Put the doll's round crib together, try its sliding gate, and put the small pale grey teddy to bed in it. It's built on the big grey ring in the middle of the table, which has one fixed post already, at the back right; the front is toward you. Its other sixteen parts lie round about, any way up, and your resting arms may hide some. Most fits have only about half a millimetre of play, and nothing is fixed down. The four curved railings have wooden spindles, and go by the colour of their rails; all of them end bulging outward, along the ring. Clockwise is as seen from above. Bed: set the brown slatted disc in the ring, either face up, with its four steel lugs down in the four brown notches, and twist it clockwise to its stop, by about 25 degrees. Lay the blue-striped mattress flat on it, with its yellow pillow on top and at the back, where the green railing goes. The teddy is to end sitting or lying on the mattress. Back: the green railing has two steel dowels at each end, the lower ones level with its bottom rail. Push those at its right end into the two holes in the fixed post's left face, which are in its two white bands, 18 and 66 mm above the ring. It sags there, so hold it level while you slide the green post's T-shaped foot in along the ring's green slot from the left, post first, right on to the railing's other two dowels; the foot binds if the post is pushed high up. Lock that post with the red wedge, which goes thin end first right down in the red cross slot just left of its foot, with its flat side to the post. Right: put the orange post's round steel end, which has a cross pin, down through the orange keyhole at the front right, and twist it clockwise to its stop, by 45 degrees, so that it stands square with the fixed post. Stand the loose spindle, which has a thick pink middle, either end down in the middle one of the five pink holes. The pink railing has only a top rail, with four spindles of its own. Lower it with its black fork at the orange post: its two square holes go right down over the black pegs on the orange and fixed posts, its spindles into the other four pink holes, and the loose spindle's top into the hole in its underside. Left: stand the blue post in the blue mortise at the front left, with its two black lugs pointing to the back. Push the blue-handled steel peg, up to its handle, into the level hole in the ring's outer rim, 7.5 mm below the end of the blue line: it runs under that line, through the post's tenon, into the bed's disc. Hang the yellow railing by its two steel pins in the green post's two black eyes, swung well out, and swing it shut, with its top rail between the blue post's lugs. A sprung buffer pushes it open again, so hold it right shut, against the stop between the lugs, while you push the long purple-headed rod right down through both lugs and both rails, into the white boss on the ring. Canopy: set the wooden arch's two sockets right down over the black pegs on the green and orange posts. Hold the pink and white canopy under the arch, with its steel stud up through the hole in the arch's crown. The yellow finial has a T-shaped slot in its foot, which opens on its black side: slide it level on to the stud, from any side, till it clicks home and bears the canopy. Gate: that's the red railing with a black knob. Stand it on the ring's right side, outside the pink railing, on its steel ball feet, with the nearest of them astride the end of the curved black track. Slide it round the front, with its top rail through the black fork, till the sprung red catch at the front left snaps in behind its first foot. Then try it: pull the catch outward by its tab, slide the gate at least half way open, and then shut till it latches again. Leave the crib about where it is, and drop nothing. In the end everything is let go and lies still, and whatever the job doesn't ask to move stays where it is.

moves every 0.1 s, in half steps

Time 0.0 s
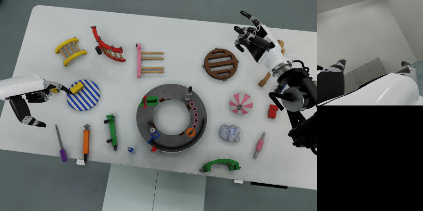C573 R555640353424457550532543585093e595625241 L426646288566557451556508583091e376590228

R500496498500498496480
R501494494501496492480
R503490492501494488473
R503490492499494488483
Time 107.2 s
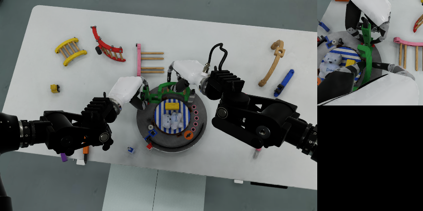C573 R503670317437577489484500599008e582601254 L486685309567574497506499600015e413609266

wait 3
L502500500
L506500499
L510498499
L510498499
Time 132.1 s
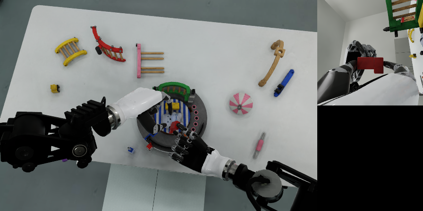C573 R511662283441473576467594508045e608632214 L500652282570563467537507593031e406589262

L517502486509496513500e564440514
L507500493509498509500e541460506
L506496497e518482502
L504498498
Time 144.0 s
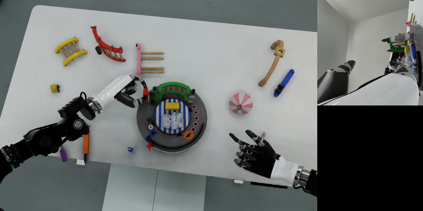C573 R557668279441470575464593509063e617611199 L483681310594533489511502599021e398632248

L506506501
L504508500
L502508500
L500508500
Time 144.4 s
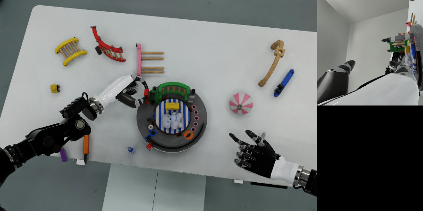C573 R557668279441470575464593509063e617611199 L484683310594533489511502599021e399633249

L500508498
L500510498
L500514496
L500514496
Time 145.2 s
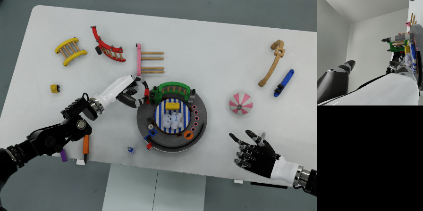C573 R557668279441470575464593509063e617611199 L484684311594533489511500599021e400634249

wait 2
L498502496
L495502494496502502490
L495504494
L498508496
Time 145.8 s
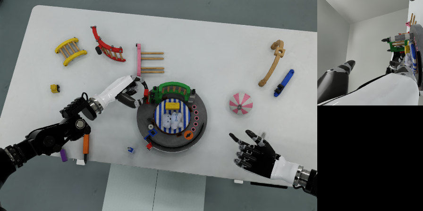C573 R557668279441470575464593509064e617611199 L484684310594533488512502599021e399633249

L500512496
L500514496
L500516496
L500516496
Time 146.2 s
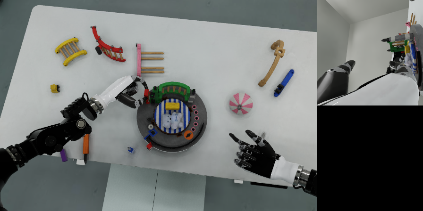C573 R557668279441470575464593509064e617611199 L484685311594533488512501599021e400634249

L499516494
L497516494
L498518496
L498516496
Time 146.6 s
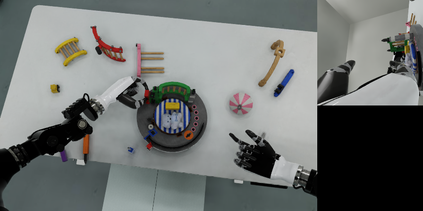C573 R557668279441470575464593509064e617611199 L484686311594533488512501599021e401635249

L497516494
L497516494
L496516496
L495516494
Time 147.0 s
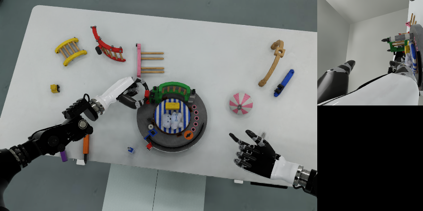C573 R557668279441470575464593509064e617611199 L484687311594532488512501599021e401635248

L495516494
L495514494
L495514494
L495514494
L495514494
L495514494
L495514494
L495510494
L495506494
L497506494
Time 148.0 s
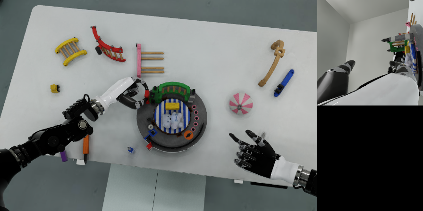C573 R557668279441470575464593509064e617611199 L484687310594532488512501599021e401635248

L498506496
L498508496
L498512496
L498514496
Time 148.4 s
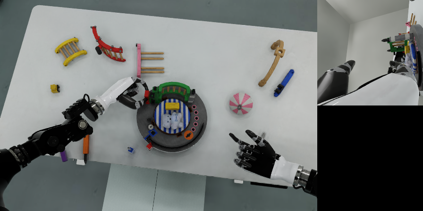C573 R557668279441470575464593509064e617611199 L484687310594532488512501599021e401635248

L498514496
L498514496
L498514496
L495512494
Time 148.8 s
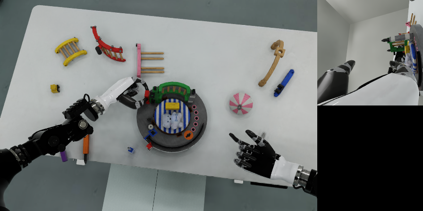C573 R557668279441470575464593509064e617611199 L484687311594532488512501599021e401635248

L495512494
L497512494
L497512494
L495512494
L495514494
L497516494
L495518494
L495520494
L495520494
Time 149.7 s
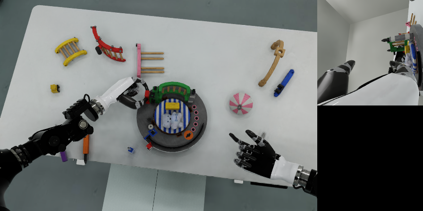C573 R557668279441470575464593509064e617611199 L484687311594532488512500599021e401636248

L495518492
L495518492
L495518492
L495518492
L495516492
L495516492
L495516492
L495520492
L495522490
L495524490
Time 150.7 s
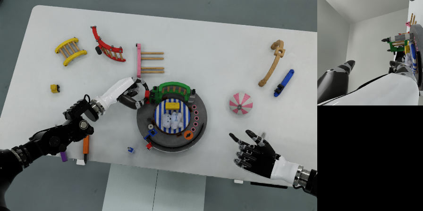C573 R557668279441470575464593509064e617611199 L484688311594532488512500599021e402636248

L500500500500500500490
hold
hold
hold
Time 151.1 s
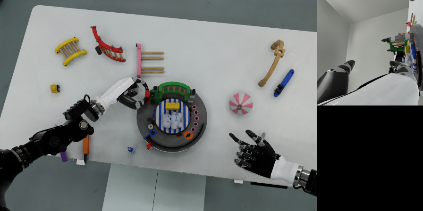C573 R557668279441470575464593509064e617611199 L484688311594532489512500599021e402636248

hold
L500502498500500500525
L500502498500500500525
L500502498500500500517
L500502500500500500505
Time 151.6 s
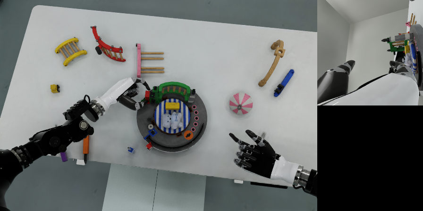C573 R557668279441470575464593509064e617611199 L484688310594532488512500599036e401636248

hold
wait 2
L486488501
L472474505
L458452498496494496500
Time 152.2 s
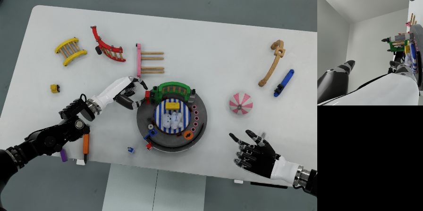C573 R557668279441470575464593509064e617611199 L481685310595531489512501599036e398633247

L451436491489490493500
L445422475483484490500
L445414467479478486500
L446412461476478484500
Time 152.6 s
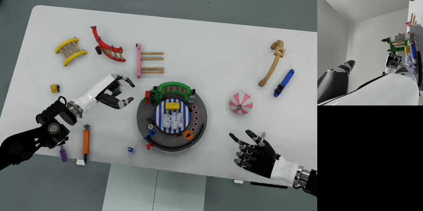C573 R557668279441470575464593509064e617611199 L473667305598519497500514599036e387624240

L444416461475478486500
L444414463477478486500
L444414461477478486500
L444416461477478486500
